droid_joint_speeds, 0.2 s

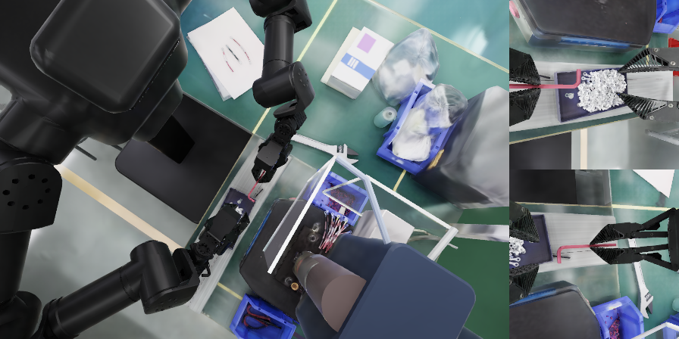R joints -31 -65 58 -132 -27 42 33, 296 -96 174, 4 58 -81, 100 -8 0, 28. L joints -16 44 -49 -129 -4 53 -52, 290 21 139, 0 -58 -82, -100 -1 0, 5. Camera 343 -85 1038, -9 14 -99, 84 55 0

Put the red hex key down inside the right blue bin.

[-0.11, 0.35, 0.26, 0.16, 0.33, -0.03, 0.17, 0.72, 0.00, 0.00, 0.00, 0.00, -0.01, 0.00, 0.00, 1.00]
